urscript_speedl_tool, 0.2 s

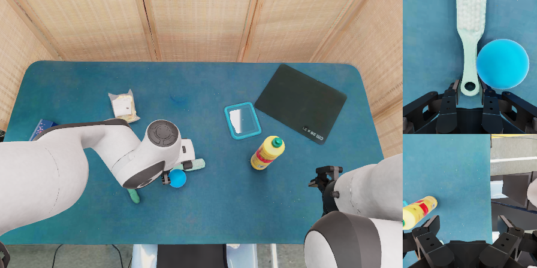R 259 555 41, -2 100 0, -9 -1 -100, 85. L -116 833 183, -12 99 -4, 22 -1 -98, 28. Camera 860, 2 94 35, 100 -2 0

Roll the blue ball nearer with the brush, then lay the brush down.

speedl(in_tool([0.000, 0.000, 0.000, 0.00, 0.00, 0.00]), a=5) # right
rq_move(0) # right
speedl(in_tool([0.000, 0.006, 0.001, 0.00, 0.00, 0.00]), a=5) # left
rq_move(255) # left
